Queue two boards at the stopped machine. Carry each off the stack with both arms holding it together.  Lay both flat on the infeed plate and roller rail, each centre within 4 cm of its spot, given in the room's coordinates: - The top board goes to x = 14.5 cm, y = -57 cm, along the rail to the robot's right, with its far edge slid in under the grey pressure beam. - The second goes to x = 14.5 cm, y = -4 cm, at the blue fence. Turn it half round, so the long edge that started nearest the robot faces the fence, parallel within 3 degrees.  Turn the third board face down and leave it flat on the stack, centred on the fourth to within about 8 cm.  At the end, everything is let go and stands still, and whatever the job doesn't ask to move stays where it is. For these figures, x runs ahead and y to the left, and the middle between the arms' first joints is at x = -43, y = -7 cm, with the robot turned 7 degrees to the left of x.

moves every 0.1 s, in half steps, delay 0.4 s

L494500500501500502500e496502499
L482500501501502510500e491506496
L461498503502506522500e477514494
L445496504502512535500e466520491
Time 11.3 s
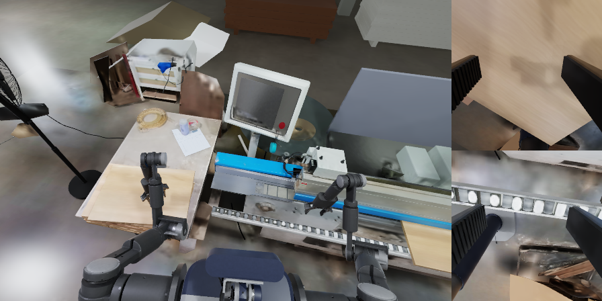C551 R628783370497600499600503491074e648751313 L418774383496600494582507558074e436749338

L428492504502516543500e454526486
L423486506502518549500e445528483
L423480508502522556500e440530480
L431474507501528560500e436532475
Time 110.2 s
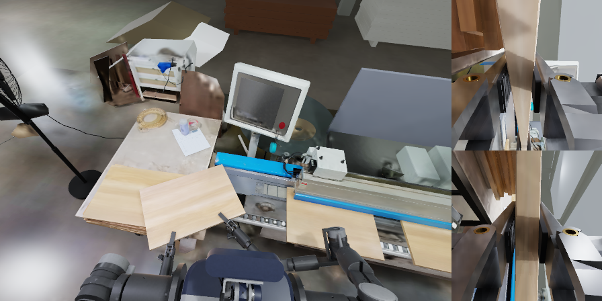C551 R502785368432500573501400501015e636756311 L445785344507501600501400501015e365756240

R528502496501508498490 L522498510502508499490e505500490
R529504494499508498490 L518500511501506502490
R529504494499508498490e508496500 L522500512500506500490
R529504494499508498490e505494503 L523498514500508500490
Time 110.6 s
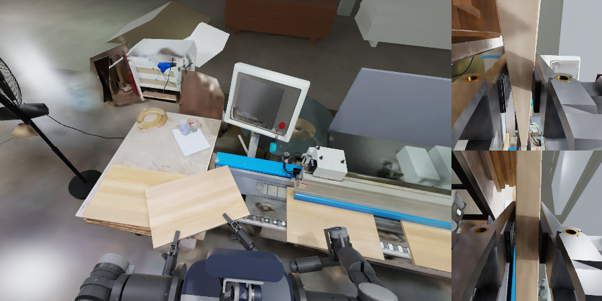C551 R508785368435500576500400500015e639755311 L450785345511501599500400501015e367758241

R528500496502506499490 L523496514500508500490
R528502496502506499490 L522496512501508502490e507502494
R520504496 L515498508e509502487
R522504496499506498490 L514500511500504500490
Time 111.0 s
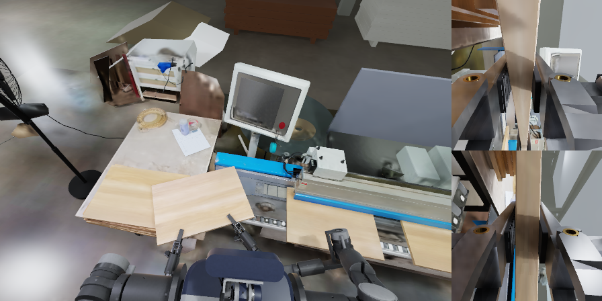C551 R514785367440501580500400501015e641756309 L455785347516501599500400501015e367758241

R526502495501508498490 L520500513500508500490
R527504494501508498490e501498504 L521498517502508499490
R530504495499508498490e500494508 L523496516502508499490e507506502
R527500494501508498490 L524498518500508500490e508506500
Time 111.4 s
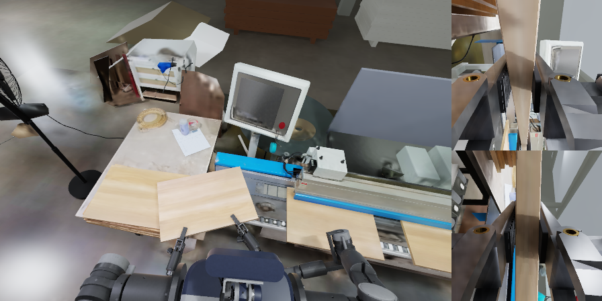C551 R519785366443500582500400500015e642756309 L459785350521501598500400501015e368759241

R528500496501508498490 L521498517500508500490
R527504494499508498490 L523496516502508499490
R522502496499508498490 L518496513502506501490
R522504496499506498490e497498505 L519498515501506502490
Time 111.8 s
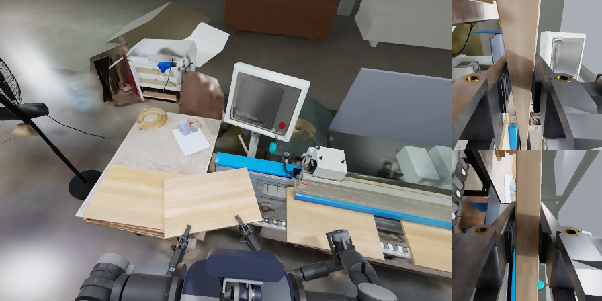C551 R525785365449500586500400500015e643756308 L464785353527501596500400501015e368760243

R524504497502506499490e496494509 L521498517500508500490e507506502
R524502497502508499490 L524496518502508499490e509506502
R524502497501508498490 L520498519500506500490
R524502497499508498490 L522498519500508500490
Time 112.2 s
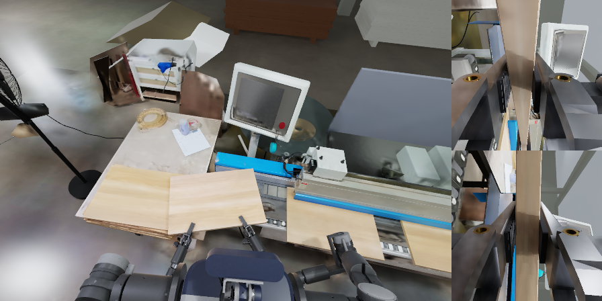C551 R531785365455501589499400501015e644757306 L469786356534501594500400501015e369761246

R524502497499508498490 L523496516502508499490
R524502497499508498490e498496507 L524496518502508501490
R520504498e495494512 L517498516
R515500500501504498490 L517496516500506500490e507506504
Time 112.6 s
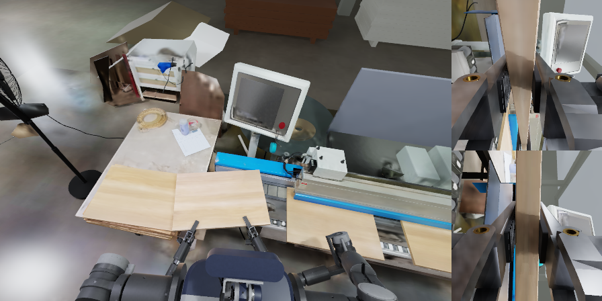C551 R535785365459500591500400500015e643757307 L473785359538501592500400501015e370762248

R521500500501506498490 L521498517500508500490e508506506
R522502498499508498490 L520496519502506499490
R523502500500508500490 L522496519502506501490
R523502500502506499490e494496508 L523496521501506502490
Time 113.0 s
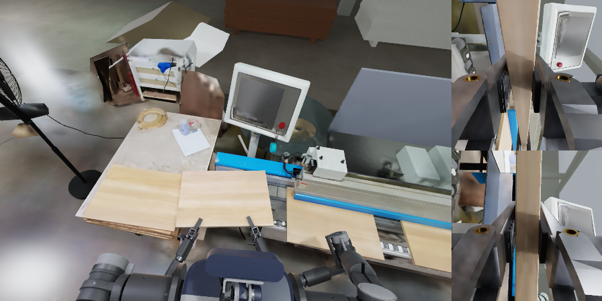C551 R541785364465501594499400500015e644757307 L478785362544501590500400501015e370764252

R525504499501506498490e493494512 L523496521500508500490
R521500500501506498490 L524496518502508499490
R513500500 L514498513
R515502500499506498490 L515498515500504500490
